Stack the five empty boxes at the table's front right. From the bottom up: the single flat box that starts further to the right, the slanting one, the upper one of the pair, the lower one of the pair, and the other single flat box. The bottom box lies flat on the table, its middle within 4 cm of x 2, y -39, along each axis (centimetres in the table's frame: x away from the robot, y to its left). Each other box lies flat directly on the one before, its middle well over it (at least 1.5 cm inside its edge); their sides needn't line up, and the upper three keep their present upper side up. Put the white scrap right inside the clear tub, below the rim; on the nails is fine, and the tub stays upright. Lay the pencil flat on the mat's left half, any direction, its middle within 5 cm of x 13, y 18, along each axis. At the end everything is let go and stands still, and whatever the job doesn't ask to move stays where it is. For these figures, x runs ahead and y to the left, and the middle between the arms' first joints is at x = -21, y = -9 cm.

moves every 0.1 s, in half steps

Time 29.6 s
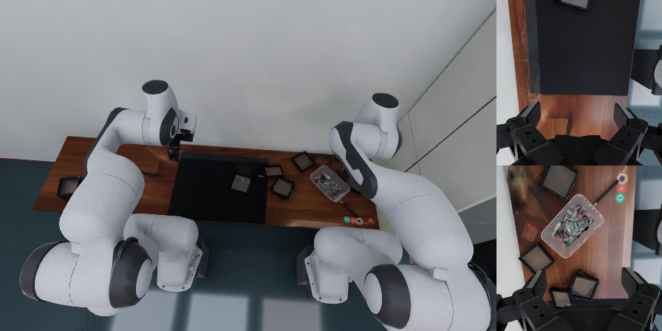C561 R590712371499600500493500400085e581627254 L433712382498600500494500400085e427627263

R510518506498490501500
R521536509496480502500
R542576521492462506500
R562612528489446508500
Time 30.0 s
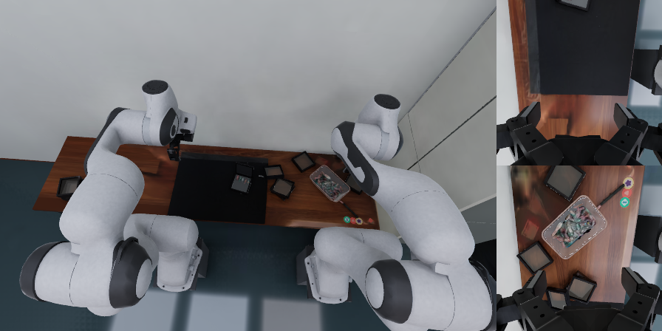C561 R593716373497600500504500400085e582626257 L433712382498600500494500400085e427627263

R577644534486434512479
R581660539484426513479
R581664543482422514460
R582664545485420515469
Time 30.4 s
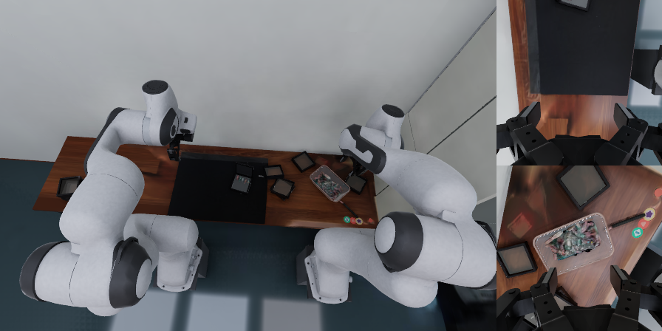C561 R603734376491599494534498406061e587621273 L433712382498600500494500400085e427627263

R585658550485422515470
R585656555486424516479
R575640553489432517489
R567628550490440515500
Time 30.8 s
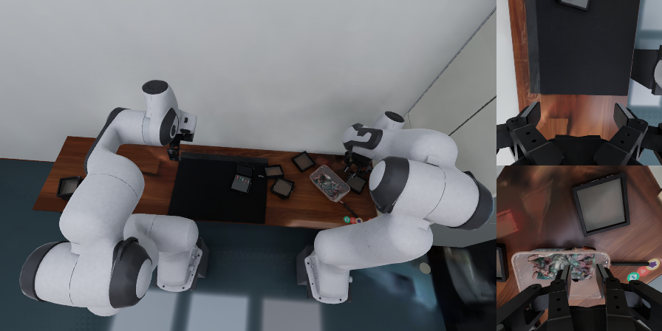C561 R615757381486598485570499428030e591621304 L433712382498600500494500400085e427627263

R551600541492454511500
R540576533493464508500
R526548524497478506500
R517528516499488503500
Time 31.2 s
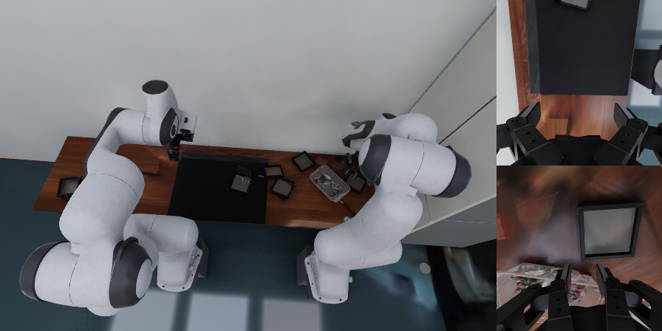C561 R620767385486597479581499441030e591625320 L433712382498600500494500400085e427627263

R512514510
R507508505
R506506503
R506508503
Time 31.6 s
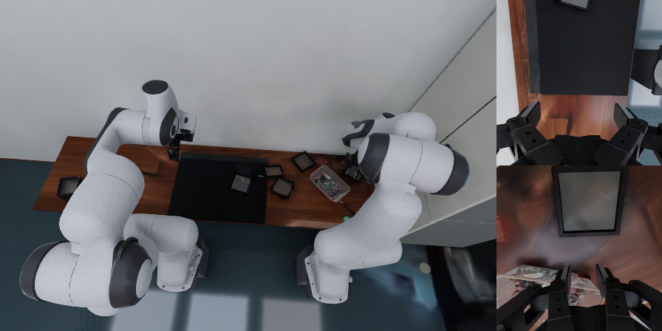C561 R621768386486597479582500443030e591626322 L433712382498600500494500400085e427627263

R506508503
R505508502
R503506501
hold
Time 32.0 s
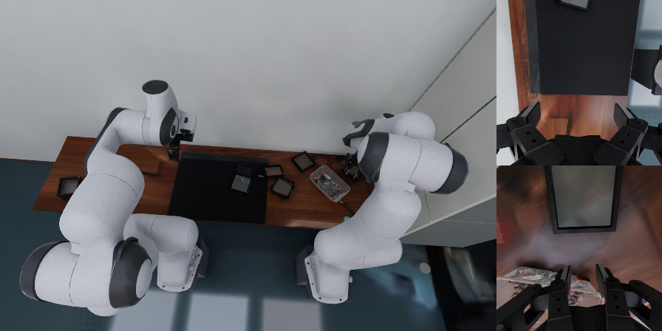C561 R621769386486597479582500443030e591626323 L433712382498600500494500400085e427627263

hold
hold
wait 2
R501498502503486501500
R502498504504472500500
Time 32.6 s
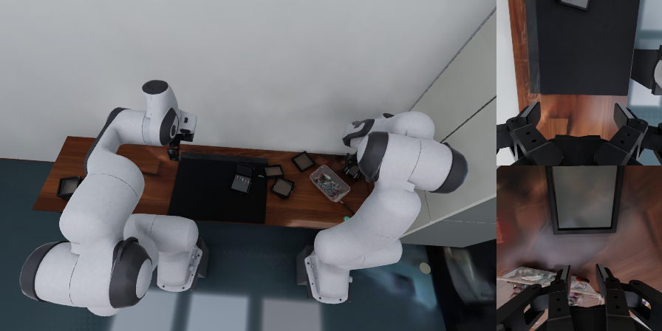C561 R622769386486597479584501445030e591626323 L433712382498600500494500400085e427627263

R506500508509442500500
R507500510510420497500
R507502510509400495500
R505502509508390494500
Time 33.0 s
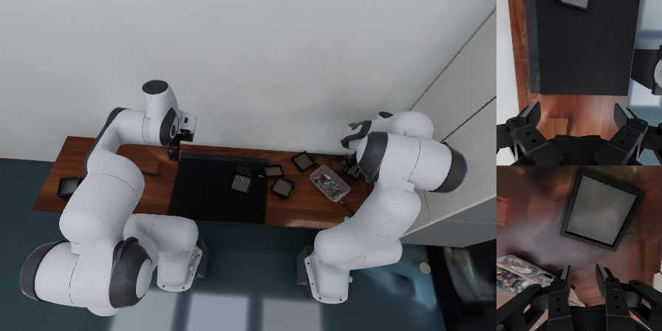C561 R624769389494598481598502482030e591626323 L433712382498600500494500400085e427627263

R505502506503384494500
R505502506502382495500
R507502505497382495500
R507500505495384494500
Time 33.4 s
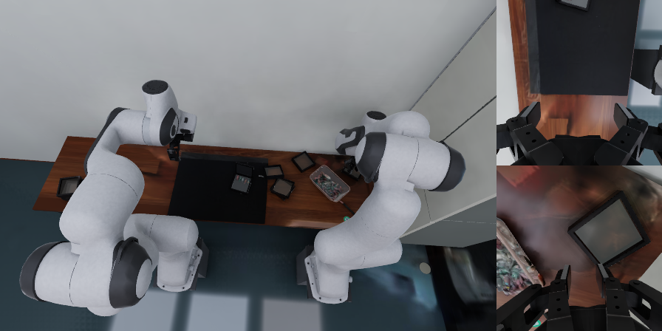C561 R625769391508598482591500541030e590626323 L433712382498600500494500400085e427627263

R506500503492398493500
R504500503492410493500
R503500501493432495500
R502500499495450496500
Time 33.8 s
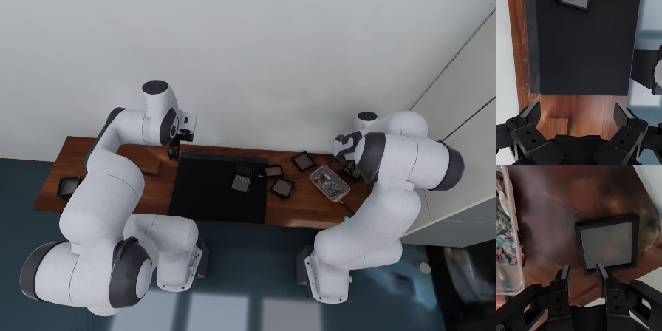C561 R627769392518597483566500575030e590626324 L433712382498600500494500400085e427627263

R500500496496468497500
R499500494499482498500
R497500495499490498500
R497500495501494497500
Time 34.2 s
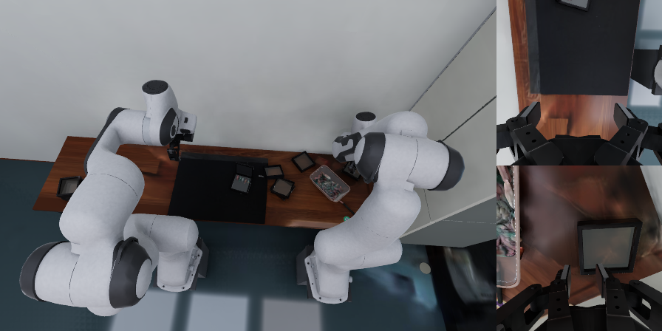C561 R627769393520597484559501581030e590626324 L433712382498600500494500400085e427627263

R497498495
R497498495
R497498495
R497498495
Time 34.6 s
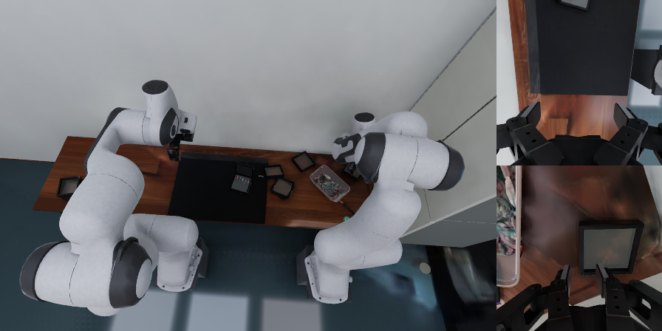C561 R627770392521597484557501582030e590626324 L433712382498600500494500400085e427627263

R498496496
R499494498
R499494498
R499494498
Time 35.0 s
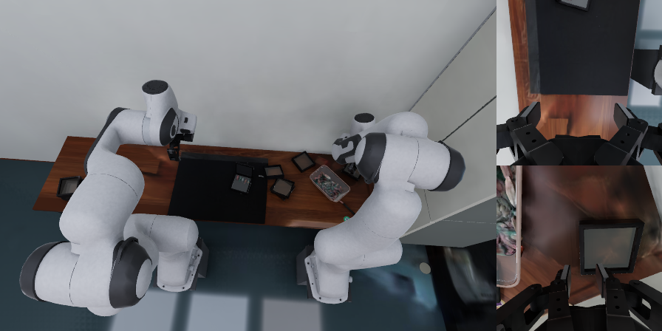C561 R627770392521597485557500582030e590626323 L433712382498600500494500400085e427627263

R499496498
hold
hold
hold
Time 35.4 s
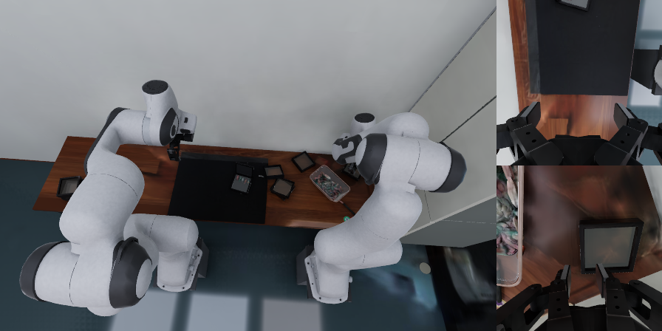C561 R626769392521597485558500582030e590626322 L433712382498600500494500400085e427627263

hold
R500518500
R501534502
R501548502
R502560504
R505560504
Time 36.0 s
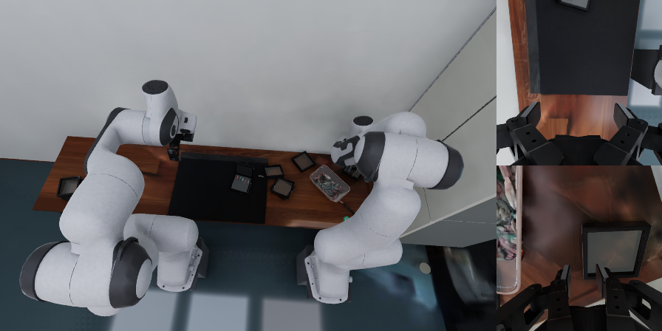C561 R626772391521597485558500582030e590627324 L433712382498600500494500400085e427627263

R505556506
R506548508
R506540511
R507530512
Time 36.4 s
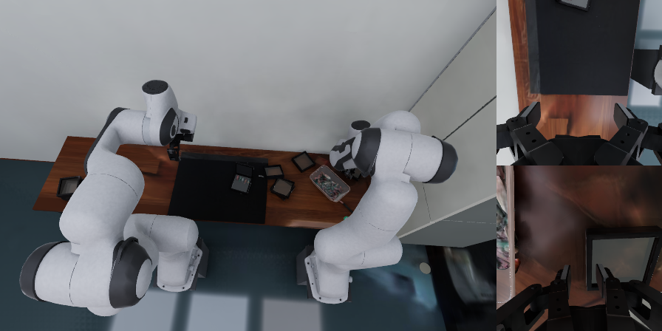C561 R626779390520597485558501582030e590629329 L433712382498600500494500400085e427627263

R507522514
R507518514
R508514516
R508514516499500498470
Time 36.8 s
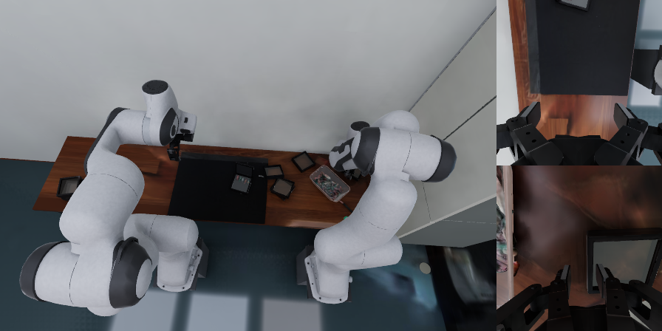C561 R626780390520597485558501582028e590630330 L433712382498600500494500400085e427627263

R508514516499500498470
R507514514499500498474
R507514512499500498484
R505512509499500498493
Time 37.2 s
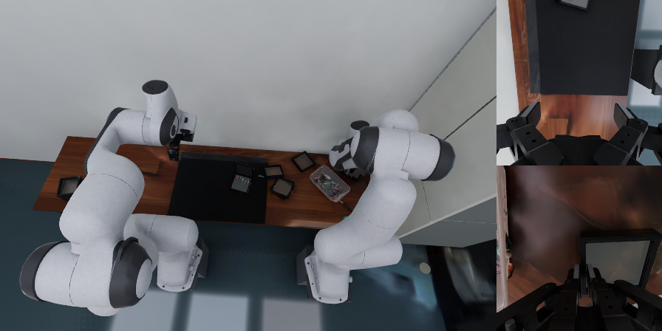C561 R626780392521597485558500582007e591630331 L433712382498600500494500400085e427627263

R503514505497500499493
R501500502497500499493
R502488499
R501472497
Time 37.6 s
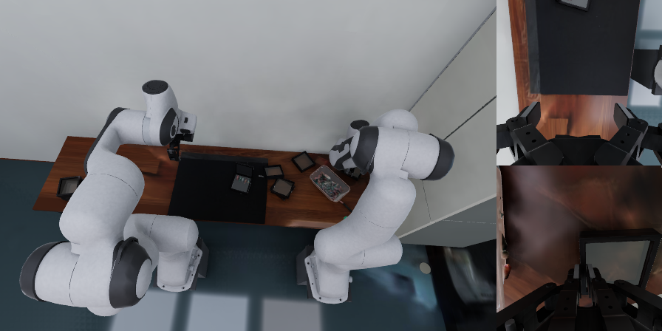C561 R627780392521597485558500582007e591631331 L433712382498600500494500400085e427627263

R501454497
R500448496
R497444495
R495452491
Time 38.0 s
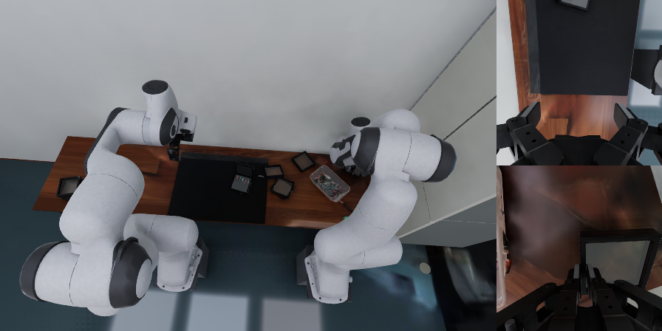C561 R627777393522596485558500581007e590630330 L433712382498600500494500400085e427627263

R496464488
R496472488
R497478486
R497478486
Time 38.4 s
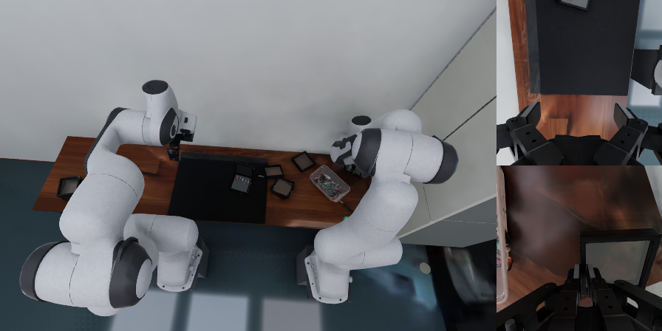C561 R627775394522596485558500581007e590629328 L433712382498600500494500400085e427627263

R497478486
R496480488
R495484491
R495490491
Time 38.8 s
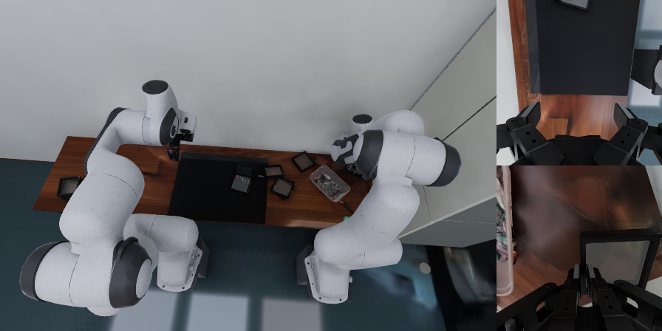C561 R627773393522596484558500581007e590628326 L433712382498600500494500400085e427627263

R496498493
R497502495
R499504498
R501504502
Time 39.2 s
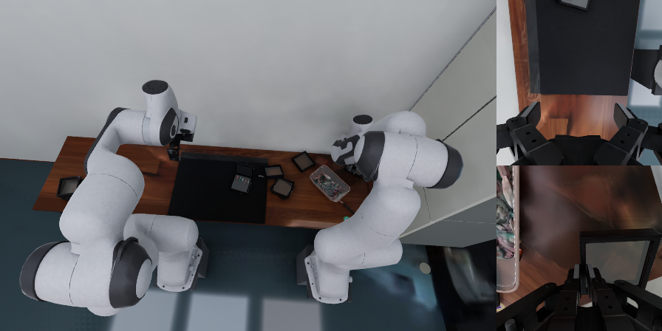C561 R626772391521596484558501582007e590627325 L433712382498600500494500400085e427627263

R502504504
R500504504
R500502504
R500504504
R500502504
R500502504
R502502504
R502502504
R502502504
R502502504
R500502504
R500502504
R488490495503504501493
R478480484501506502493
R451454463503514501493
R425430440503522501493
R400412413501528502493
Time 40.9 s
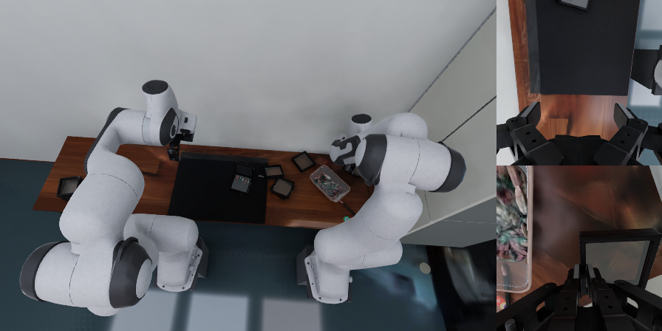C561 R622769389521596483562500578007e589625320 L433712382498600500494500400085e427627263

R382404395501532502493
R369412384503534501493
R365426377504536503493
R364446370503538501493
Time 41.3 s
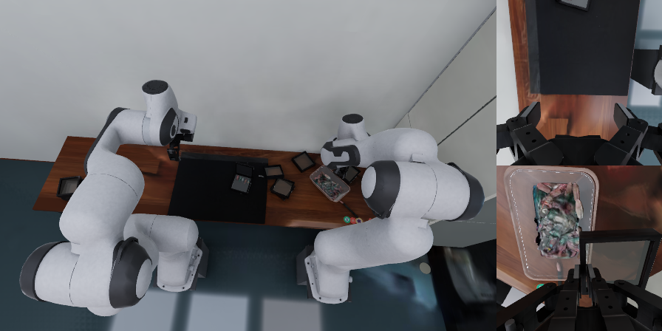C561 R605758377518597481574500568007e587620300 L433712382498600500494500400085e427627263

R365462368503538501493
R367480367503538501493
R368492369500538500493
R374516372500538500493
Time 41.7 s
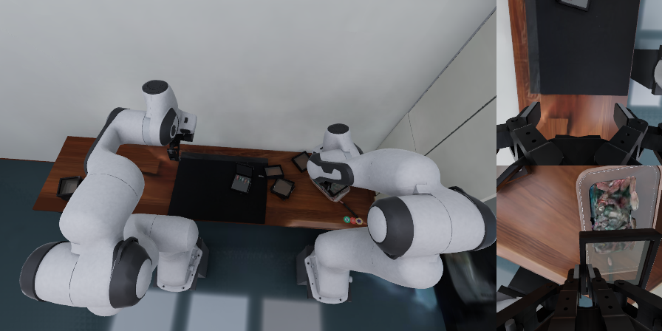C561 R587755364514597479583500555007e586619285 L433712382498600500494500400085e427627263

R381534377499536498493
R405568396499530498493
R424594416501526497493
R450602440501520497493
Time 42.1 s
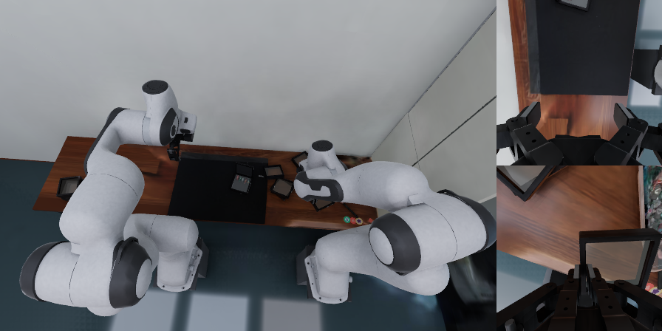C561 R571762350511597478591499542007e585619281 L433712382498600500494500400085e427627263

R467602454497514499493
R479586468496510500493
R486570478495508498493
R492554484496506497493
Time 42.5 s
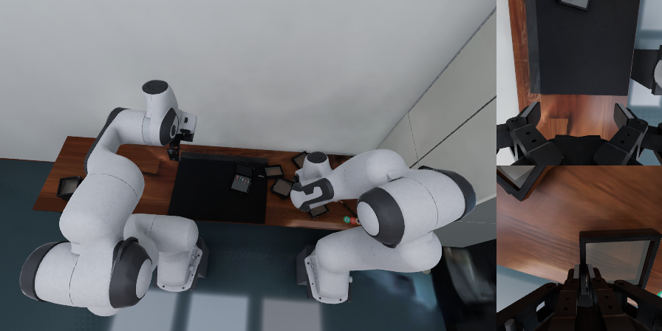C561 R568775345510597478593500538007e581619295 L433712382498600500494500400085e427627263

R492544489
R494528492
R495518494
R495510494
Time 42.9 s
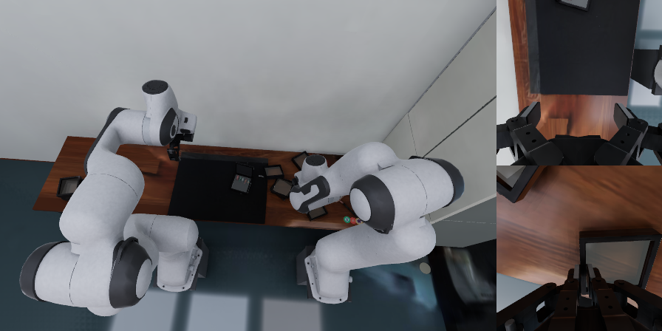C561 R568779345509597477593500537007e579620302 L433712382498600500494500400085e427627263

R495506496
R496504493
R496504493
R496504493
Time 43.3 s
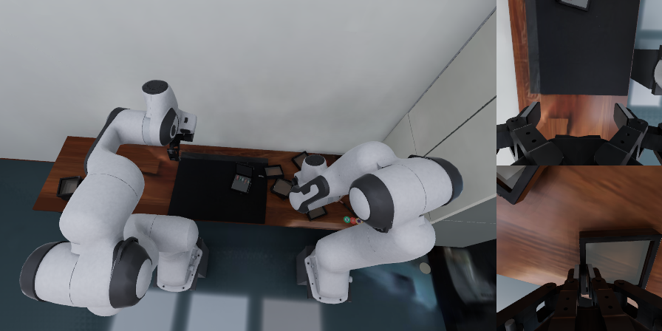C561 R568780344510597477593499536007e579620303 L433712382498600500494500400085e427627263

R497504495
R498502496
hold
hold
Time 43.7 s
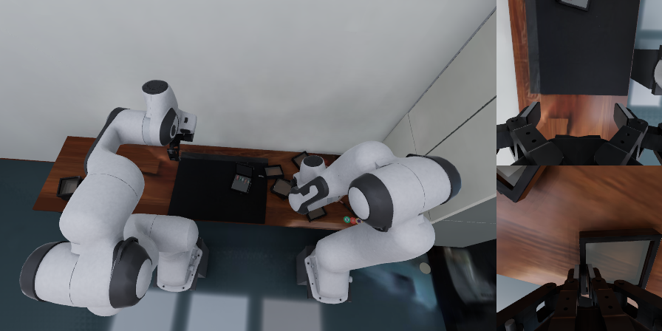C561 R567780344510597476593499536007e579620303 L433712382498600500494500400085e427627263

hold
hold
R503498501500500500515
R503496501500500500515
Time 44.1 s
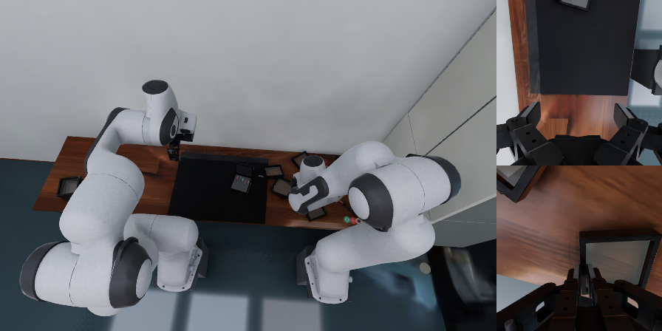C561 R567780344511597476593499537013e579620303 L433712382498600500494500400085e427627263

R503490501500500500514
R503486501
R500466504
R498446505
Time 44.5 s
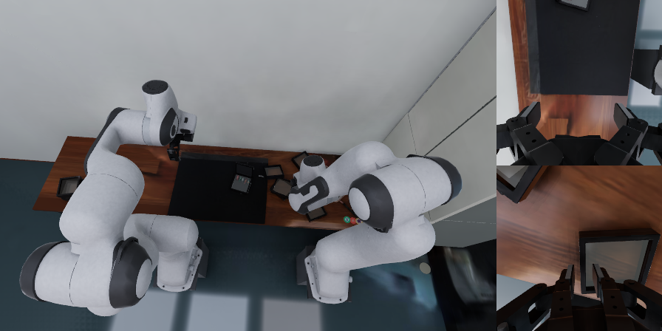C561 R567779344511597476593499537022e579620302 L433712382498600500494500400085e427627263

R479438542505506502500
R461436577511512503500
R442444609514520506500
R431456627514522506500
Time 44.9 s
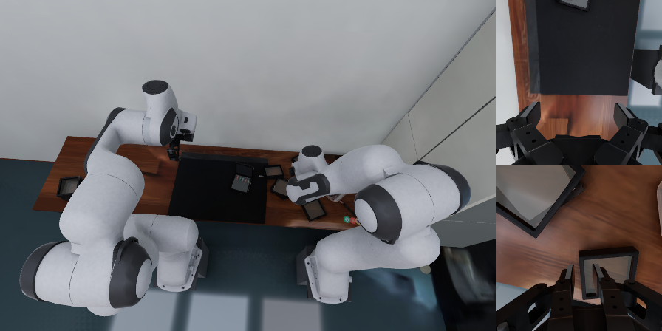C561 R563772354509598482594497533022e580619297 L433712382498600500494500400085e427627263

R426466634514524506506
R421476639513524507506
R421484637511524508505
R421488637511524508500
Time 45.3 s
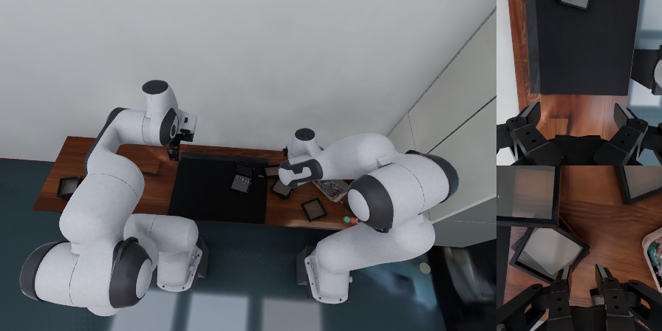C561 R552765377504600493598497521029e578620304 L433712382498600500494500400085e427627263

R427492622509522509500
R435494609508520507500
R448498582505516506500
R460498562504512507500
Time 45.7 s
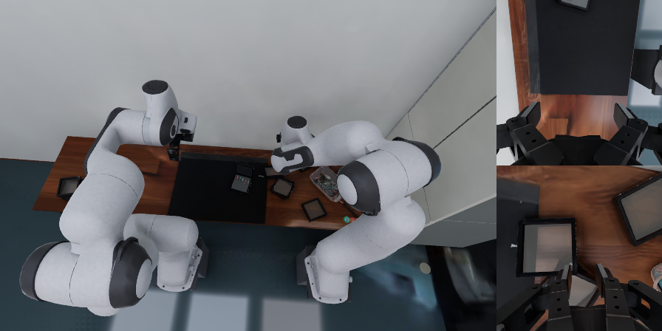C561 R544764392502600499599498512029e575623313 L433712382498600500494500400085e427627263

R474500536502508504500
R483498520500504504500
R489498508
R491496505
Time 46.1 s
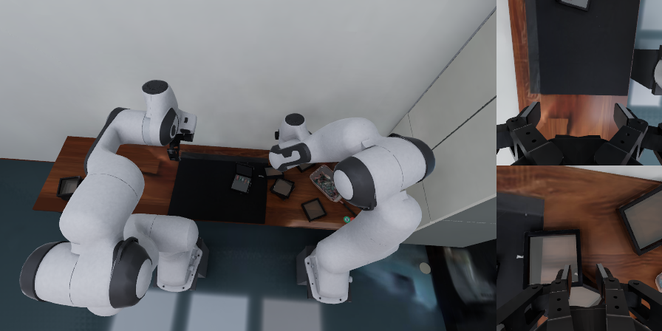C561 R542765395501600499599499510029e574624316 L433712382498600500494500400085e427627263

R493494504
R493494504
R493494504
R496496502
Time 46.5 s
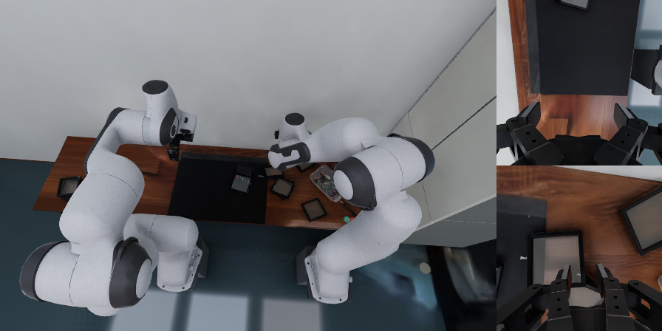C561 R541764396500600499600500509029e574624316 L433712382498600500494500400085e427627263

hold
hold
hold
R504500500
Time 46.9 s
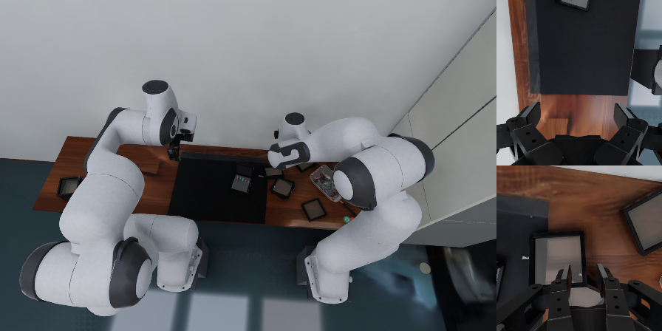C561 R541764396499600499600501509029e574624316 L433712382498600500494500400085e427627263

R504500500
hold
hold
hold
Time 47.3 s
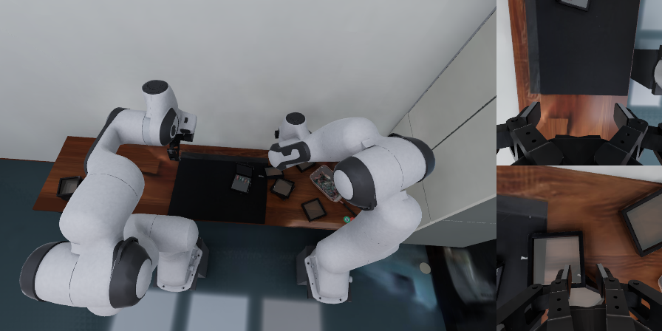C561 R541764396499600499600501509029e574624317 L433712382498600500494500400085e427627263

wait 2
R499516498
R499532498497498499500
R499546498
R499554503
R499552507
